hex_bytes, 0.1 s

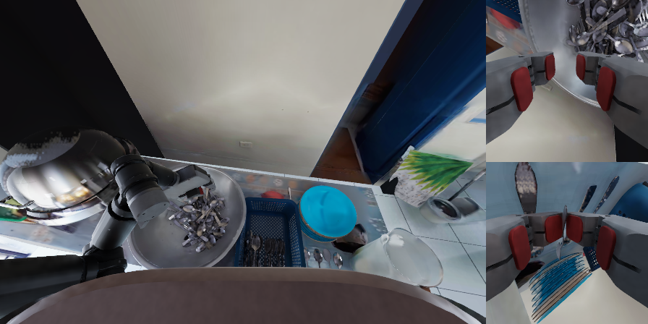R 390 880 45, -47 66 59, -84 -53 -9, 5. L -162 641 369, 17 90 39, -92 29 -25, 39. Base. Head 0 50. Camera 902, 0 77 63, 100 0 0

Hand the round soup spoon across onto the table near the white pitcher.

8067FD805800800800F41800800800800800800A58800800800800800
